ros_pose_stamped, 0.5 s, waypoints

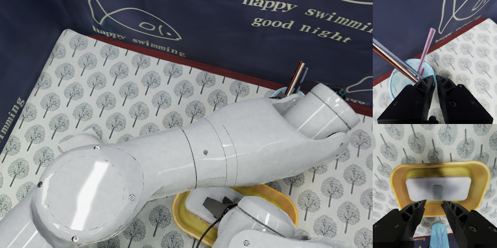R 315 -114 103, 18 -7 -98, 29 96 -2, 40. L 543 -199 87, 38 -20 -90, -54 -84 -5, 3. Camera 268 -16 757, 29 9 -95, 27 -96 -1
right_pose: {position: {x: 0.3148, y: -0.1139, z: 0.1027}, orientation: {x: 0.145, y: 0.984, z: -0.022, w: 0.097}}
right_gripper: {position: 0.0397}
left_pose: {position: {x: 0.5427, y: -0.1992, z: 0.0868}, orientation: {x: 0.934, y: -0.281, z: 0.215, w: 0.040}}
left_gripper: {position: 0.0032}

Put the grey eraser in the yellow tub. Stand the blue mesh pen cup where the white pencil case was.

right_pose: {position: {x: 0.3095, y: -0.1742, z: 0.1465}, orientation: {x: 0.146, y: 0.984, z: -0.017, w: 0.104}}
right_gripper: {position: 0.0414}
left_pose: {position: {x: 0.5432, y: -0.1969, z: 0.0868}, orientation: {x: 0.934, y: -0.281, z: 0.215, w: 0.038}}
left_gripper: {position: 0.0000}
